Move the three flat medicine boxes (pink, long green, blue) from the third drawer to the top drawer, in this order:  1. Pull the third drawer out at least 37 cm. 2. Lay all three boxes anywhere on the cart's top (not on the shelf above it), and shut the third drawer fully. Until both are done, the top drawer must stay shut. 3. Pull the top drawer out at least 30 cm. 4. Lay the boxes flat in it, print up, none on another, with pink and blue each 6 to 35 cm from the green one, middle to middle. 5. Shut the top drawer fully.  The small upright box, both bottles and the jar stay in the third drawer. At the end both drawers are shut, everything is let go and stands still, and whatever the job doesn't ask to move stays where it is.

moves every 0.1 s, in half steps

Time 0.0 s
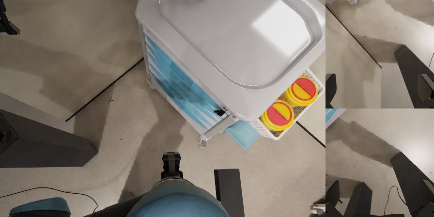C576 R506613239502600499503499400085 L424611333503600502501502400085

R514518491498506505500
R527536483499510512500
R546570466499520522500
R552592456498526529500
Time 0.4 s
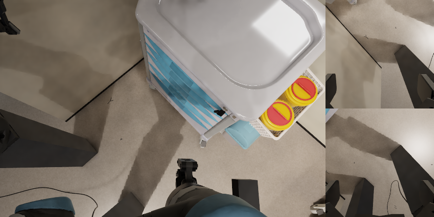C576 R512620235494600499495499400085 L424611333503600502501502400085

R555616448502534537500
R553624447504536538500
R543634449510538541500
R534636455513538542500
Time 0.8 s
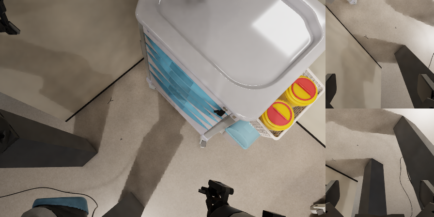C576 R522642226470595507474499404085 L424611333503600502501502400085

R521642468518542544500
R514644478520544544500
R506646499527548543500
R502646514529550544500
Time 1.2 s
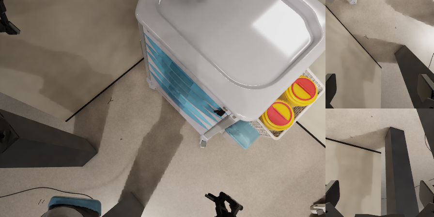C576 R525665223453584527451501413085 L424611333503600502501502400085

R497638541533552542500
R493632556535552541500
R491620581536554539500
R492614592536554539500
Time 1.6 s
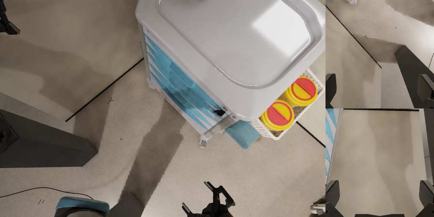C576 R525692235450559564422502437085 L424611333503600502501502400085

R492602607533552538500
R491594612530550537500
R488584620528548538500
R484580622528546538500
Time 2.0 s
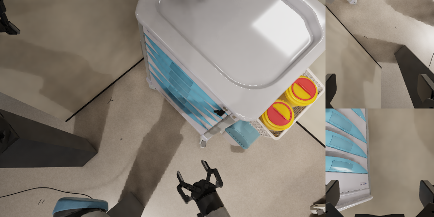C576 R525709255464534587407493464085 L424611333503600502501502400085

R479578625528544538500
R474576625528542538500
R464576622527540540500
R457576617528536542500
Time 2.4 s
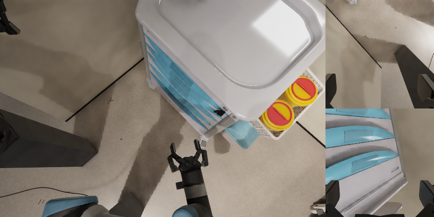C576 R521723278484510598404476487085 L424611333503600502501502400085

R449584608532532545500
R446588602536528545500
R447600591543522546500
R453606584550518545500
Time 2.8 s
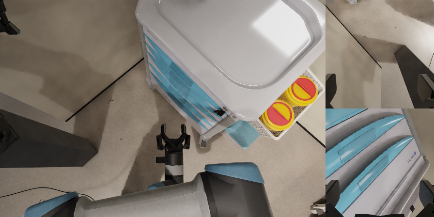C576 R513740297502484599412453494085 L424611333503600502501502400085

R473606574555516543500
R490600573557514542500
R504582571559512541500
R508572574560512543500
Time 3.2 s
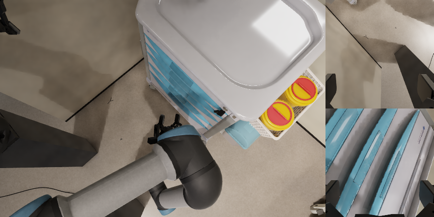C576 R512757311519452585425436481085 L424611333503600502501502400085

R503560578558514544500
R496558581557514546500
R480554580549514548500
R469556576542512549500
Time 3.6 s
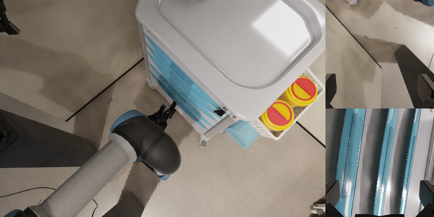C576 R511766326543434562442427463085 L424611333503600502501502400085

R464548556527508540500
R468540539520506528500
R482522517507502515500
R490512507503500507500
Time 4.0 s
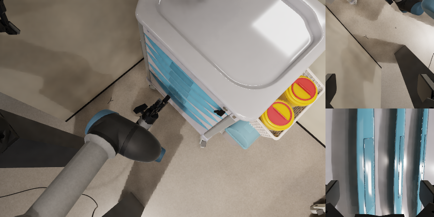C576 R506772333556435552453424456085 L424611333503600502501502400085

R498506496
R499504498
R499504498
R499504498
R499504498
R499504498
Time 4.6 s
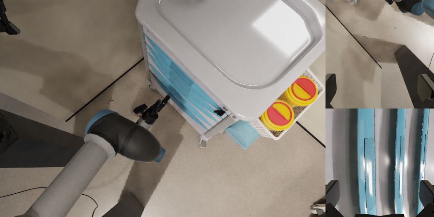C576 R506772333556436552453423456085 L424611333503600502501502400085

R516502506500500500460
R533498513500502500460
R550494521500502500460
R554490526498502501468
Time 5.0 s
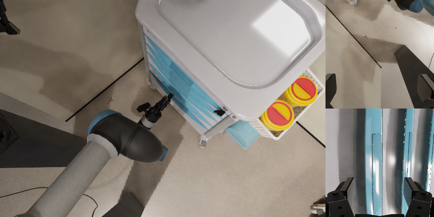C576 R512772335556436552453423456048 L424611333503600502501502400085

R548484526500500500484
R538478524500500500492
R527476520
R523474520
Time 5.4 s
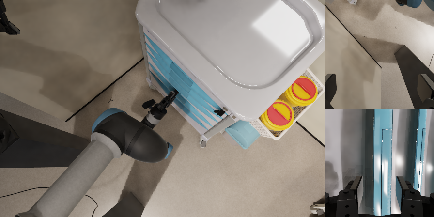C576 R518769339557436553453423457036 L424611333503600502501502400085

R517478517502500499487
R515480513502500499487
R513486509502500499487
R510486508
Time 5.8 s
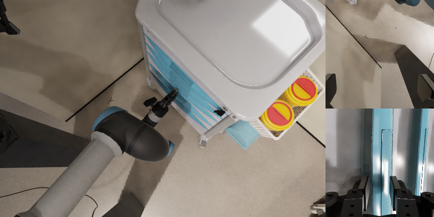C576 R520767341556436552453423456023 L424611333503600502501502400085

R507490506
R504492505
R503494503
R503494503
R503494503
R503494503
R503494503
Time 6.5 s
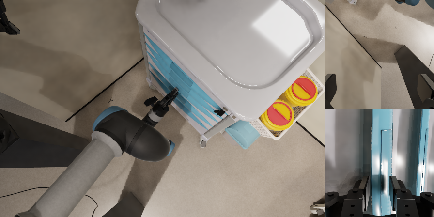C576 R520766341556436552453423456023 L424611333503600502501502400085

R503496501
hold
hold
R490500492 L507514501499496498500
R480500481 L516528501499492498500
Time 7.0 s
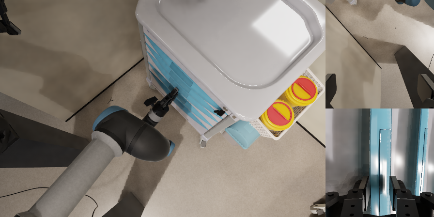C576 R520766341556436552453423456023 L424612333503600502502502400085

R462502465 L529554502497484497500
R450502455 L537570503497480497500
R444502451 L546590503496476495500
R447500452 L550598503495474494500
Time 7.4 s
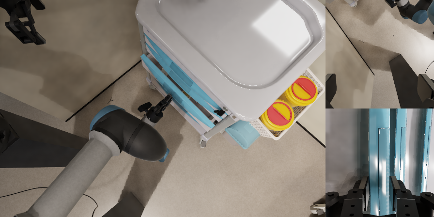C576 R511766333556436552454423455023 L431625333506600501515500401085

R436500444 L554604502495472494500
R425500433 L554602502495472494500
R409500419500504496500 L554602502496472495500
R401502409502506495500 L554602503495472494500
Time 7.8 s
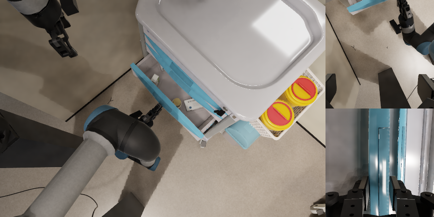C576 R498766320556435551453424456023 L441644334510599499532496405085

R394502404504508494500 L554604503495472494500
R393502402504508494500 L554602502495472494500
R393502402503508492500 L554602502496472495500
R393502402503508492500 L554602502495472494500
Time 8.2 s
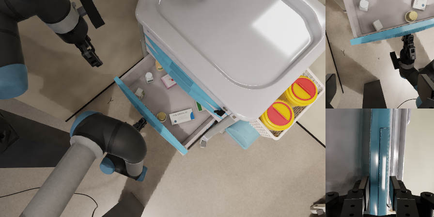C576 R479766303556432547448427456023 L452663335515599498549491413085

R393502402504508494500 L554604502495472494500
R392502400502508495500 L554604502495472494500
R396502405502506495500 L552604502494472496500
R403502410502506495500 L552602502493472494500
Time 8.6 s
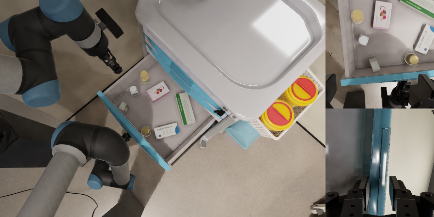C576 R460766286556429543444430456023 L461681335519598498563486424085

R419502425 L547592500496476495500
R433502436 L542580500497478495500
R453502456 L531556501498484496500
R467502467 L524540500497488497500
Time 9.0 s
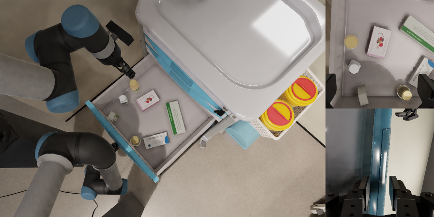C576 R449766276556428541443430456023 L468695336522598499572483433085

R483502483 L513518500
R493502490 L508508498
R497502495
R497502495
R497502495
R498502496
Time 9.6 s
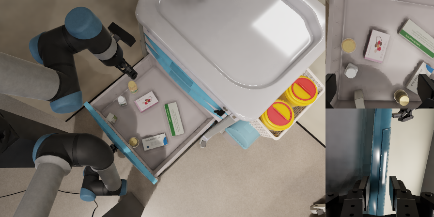C576 R448766274556428541443430456023 L469696336522598498573482434085

R498502496
hold
hold
R486520489 L514516491503492501493
R475538479 L529532482503482503493
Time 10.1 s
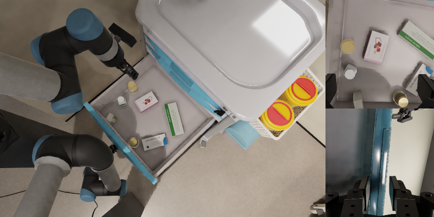C576 R447768273556428541443431456023 L471698335522598500575483436082

R461578468498502501513 L554562464507466506493
R456604463497504503513 L569578455508454507500
R441616448494506505513 L582594444510446508500
R428608436493506508500 L584598443510444508500
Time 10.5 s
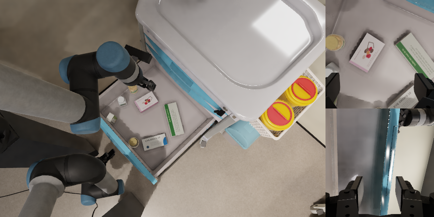C576 R437786266558430541443428459036 L484712326516598510591489460078

R417582426491508509500 L586600443510444508500
R414562423493508510500 L586600443509442509500
R443530449494506505500 L554564464505464506500
R476512478 L519528484503486503500
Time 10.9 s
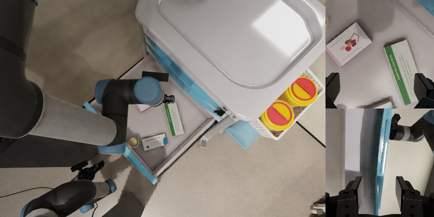C576 R424796254563434541445424464036 L497727318507598519599495488078

hold
hold
hold
hold
L508516494500494500500
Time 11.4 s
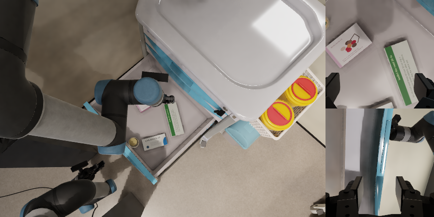C576 R425796254563435542445424464036 L497728318507598519599495487078

L518532487501490502500
L539562475502480504500
L551582467504476505500
L562600458504470505500
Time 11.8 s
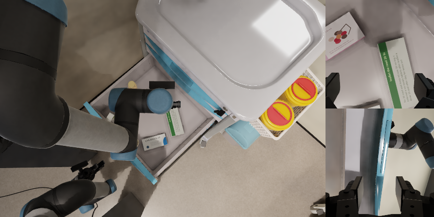C576 R424796254563435542445424464036 L503737314504598521600497498078

L563606455507470506500
L560600459505470506500
L555592461504472505500
L540568473503480503500
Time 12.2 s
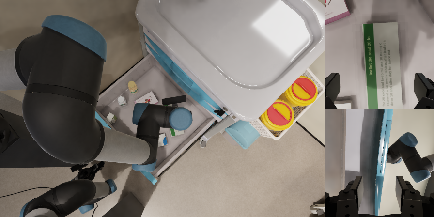C576 R424796254563435542445424465036 L515756306496597524598500518078

L527550478503486503500
L511524490501494502500
L505512496
hold
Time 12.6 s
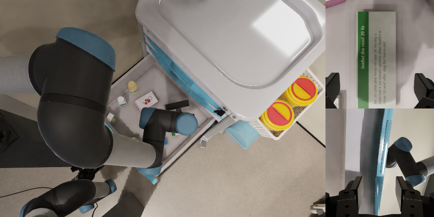C576 R424796254563435542445424465036 L517761304494597525598500522078

hold
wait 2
L496524506
L492546512500498500500
L491572518
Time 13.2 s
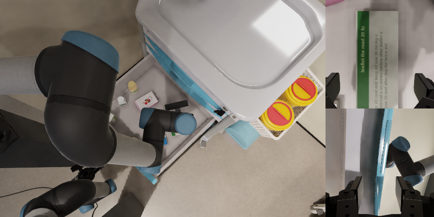C576 R424796254563435542445424465036 L517766305494597525597500523078

L492582521
L494574520
L497558517
L498530510
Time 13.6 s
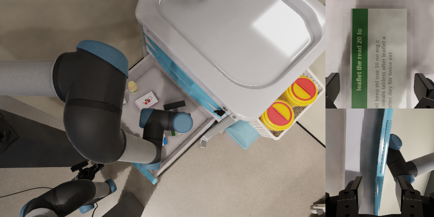C576 R424796254563435542445424465036 L515778308494597525597500523078

L500516504
L501504502
L501504502
L501498502500500500460
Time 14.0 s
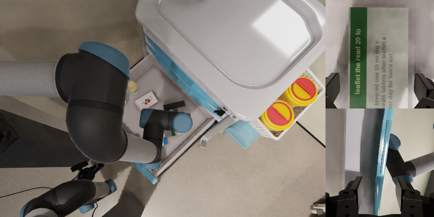C576 R425796254563435542445424465036 L515780308494597525597501523078

L501496502500500500460
L501496502500500500460
L501496502500500500460
L501492502500500500460
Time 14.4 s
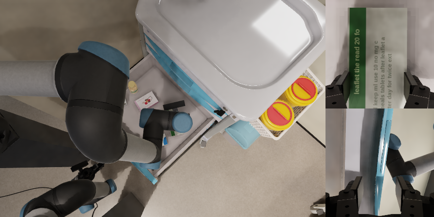C576 R424796254563435542445424465036 L515779308493597525597501523053

L503494501500500500460
L502494499500500500460
L502494499
L503494501
L504494500
L504494500
L504494500
L504494500
L504494498
L504494498
L504496498
L504496500
L504496500
L502496499
L504496498
L504496498
L504496500
L504496498
L504496498
L504496498
L504496498
L504496498
L502496499
L502474499
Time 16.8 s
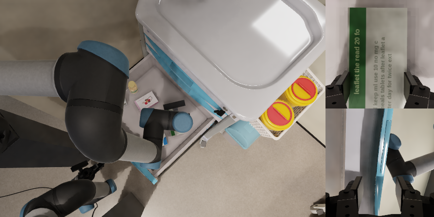C576 R424796254563435542445424465036 L515779308493597525597501523053

L502452499
L503408501
L503384501
L501360502
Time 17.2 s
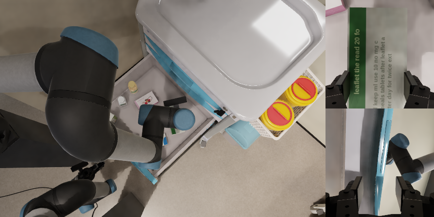C576 R424796254563435542445424465036 L515762308493597525597501523053

L499356503
L493354508500514500490
L491354513499530498490
L485356520499546498490
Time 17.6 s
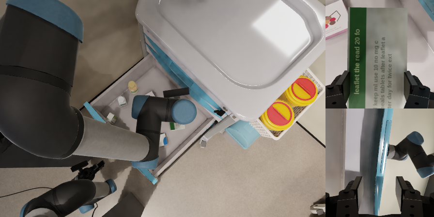C576 R424796254563435542445424465036 L514736310497597525599501511053

L481356522502550499490
L480356523502552499490
L481356524500552500490
L481356524500552500490
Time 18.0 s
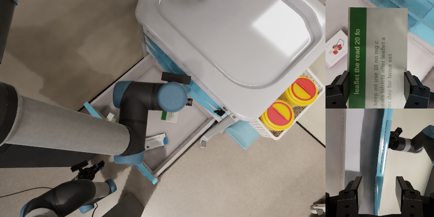C576 R425796254563435542445424465036 L511709314505597525598500478053

L481358524500550500490
L488360530500554500490
L496362539500558500490
L522382561500552500490
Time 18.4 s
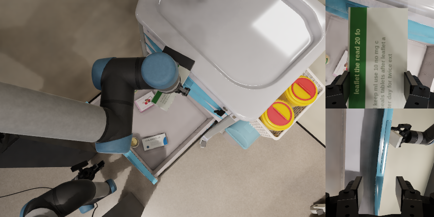C576 R425796254563435542445424465036 L509687318513597522586500450053

L543398575500542500490
L574436593500526500490
L588460600500516500490
L602490605500508500490
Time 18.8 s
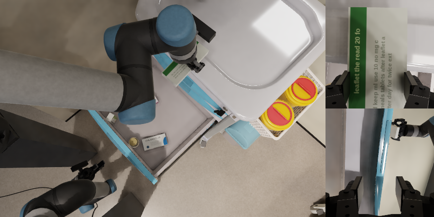C576 R425796254563435542445424465036 L523672336517597519574500432053

L603502602500508500490
L602510600500508500490
L601510603500508500490
L592514594499508503490
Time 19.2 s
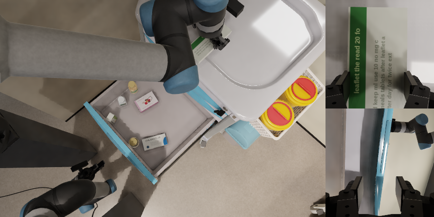C576 R425796254563435542445424465036 L542672354519597518570500429053

L583518585499508503490
L559534561
L543548546
L523558527
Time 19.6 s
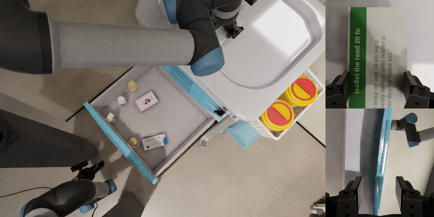C576 R425796254563435542445424465036 L553677365519597517568500427053

L516556519
L504542509
L502528504
L499516503500500500523
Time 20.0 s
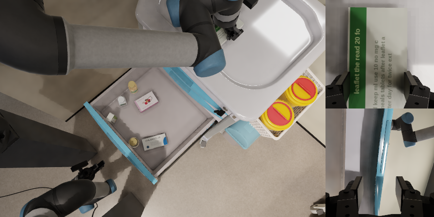C576 R425796254563435542445424465036 L555682366519597517568500427053

L498514501500500500523
L498512501500500500523
L498512501501500502517
L498512501499500503505
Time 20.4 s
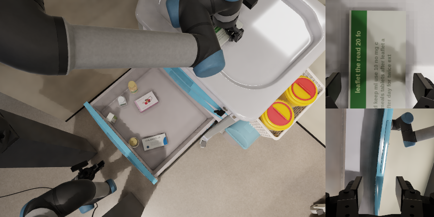C576 R425796254563435542445424465036 L555683367519597518568500427075

L496512500
L497510499
L498510501
L498508501
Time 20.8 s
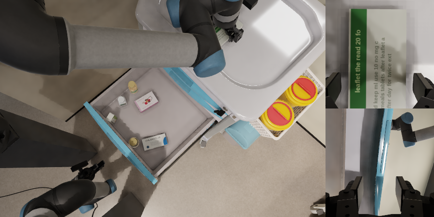C576 R425796254563435542445424465036 L555683367519597517568500427075

L498508501
L498508501
L498506501
L498508501
L498508501
L498508501
L498508501
L498508501
L498506501
hold
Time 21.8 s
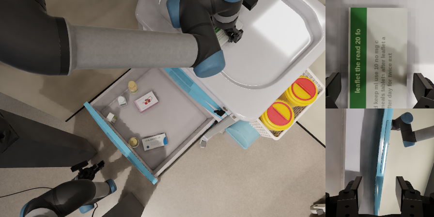C576 R425796254563435542445424465036 L555684367518597517568500427075

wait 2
L494478496
L490454492
L470436470
L455436450
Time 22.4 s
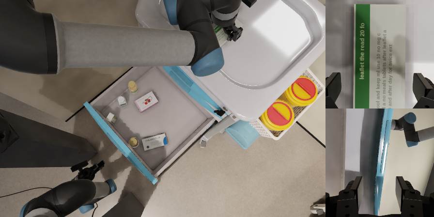C576 R425796254563435542445424465036 L551678364518597517568500427075

L427454419501502497500
L412472402501504497500
L402482389
L402482389501504497500
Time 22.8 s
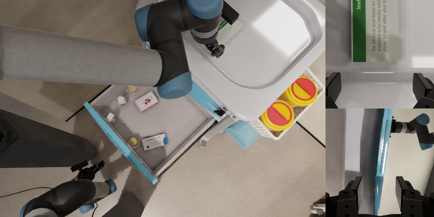C576 R425796254563435542445424465036 L535674346518597517567500425075

L402482389
L402484389501504497500
L404494388500504500500
L404506388
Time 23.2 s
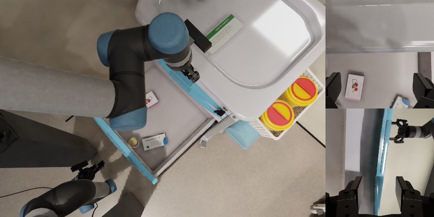C576 R425796254563435542445424465036 L516674326518597516565500424075

L413536393499508498500
L422558398501512497500
L439590411501518497500
L452604421499520498500
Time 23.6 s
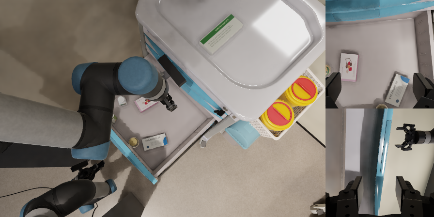C576 R425796254563435542445424465036 L502687308520597515559500419075

L468624436499520498500
L472632440500520500500
L477638445500520500500
L477638445500520500500
